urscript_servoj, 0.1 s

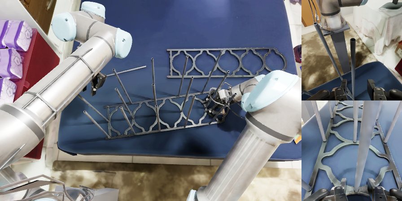R joints 66 -39 105 -127 -58 44, 537 -238 22, -17 65 -74, 97 25 0, 43. L joints 71 -67 88 -71 -92 4, 450 280 338, -63 17 -76, 34 94 -7, 42. Camera 157 -40 1104, 34 9 -94, 11 -99 -5
servoj([1.1583, -0.6846, 1.8359, -2.2151, -1.0137, 0.7604]) # right
rq_move(130) # right
servoj([1.2425, -1.1649, 1.5382, -1.2347, -1.6127, 0.0684]) # left
rq_move(134) # left

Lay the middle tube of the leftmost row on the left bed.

rq_move(134) # right
servoj([1.2305, -1.1639, 1.5231, -1.1948, -1.6161, 0.0411]) # left
rq_move(135) # left
